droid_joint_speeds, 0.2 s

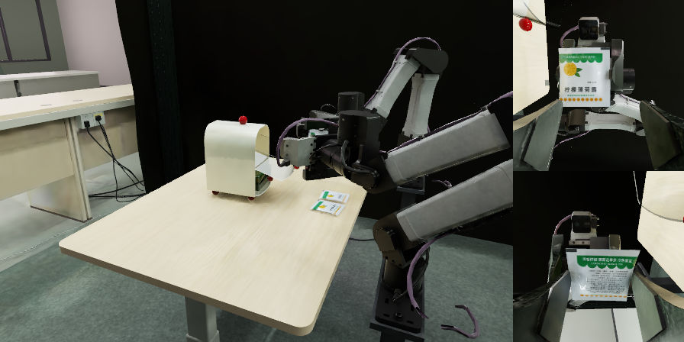R joints 40 88 29 56 -27 87, 237 27 185, 40 91 -5, 0 -5 -100, 66. L joints -30 44 9 34 20 -90, 204 88 206, 64 -76 -1, 1 0 100, 86. Camera 23 883 419, 40 -85 -34, -91 -42 0

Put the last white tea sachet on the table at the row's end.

[0.01, -0.01, 0.01, -0.02, 0.01, -0.01, 0.26, 0.02, -0.02, 0.00, -0.01, 0.02, 0.00, 0.00]
